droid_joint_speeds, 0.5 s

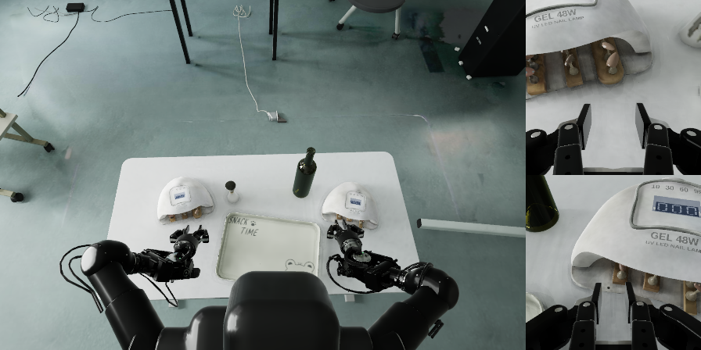R joints 49 -40 -9 89 98 17 33, 437 -287 48, 76 3 -65, 4 -100 -1, 26. L joints -71 35 36 -100 -118 -32 -39, 406 269 56, 71 1 -71, 2 -100 0, 45. Camera 13 0 1235, 47 1 -88, 2 -100 0

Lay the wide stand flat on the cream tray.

[-0.10, -0.56, -0.24, 0.61, -0.36, 0.11, -0.08, 0.54, -0.09, -0.19, 0.07, 0.15, -0.28, -0.04, 0.03, 0.47]
